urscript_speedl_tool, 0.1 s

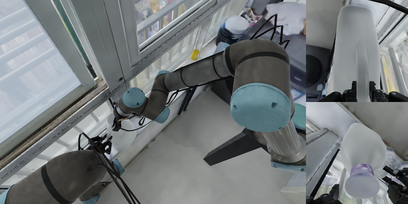R -193 871 317, -42 91 5, -9 1 -100, 88. L -245 976 248, 36 57 74, -90 0 44, 25. Camera 1220, 0 90 43, 100 0 0

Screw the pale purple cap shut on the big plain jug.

speedl(in_tool([-0.004, -0.002, 0.065, 0.00, 0.00, 0.00]), a=5) # right
rq_move(0) # right
speedl(in_tool([0.000, 0.000, 0.000, 0.00, 0.00, 0.00]), a=5) # left
rq_move(255) # left
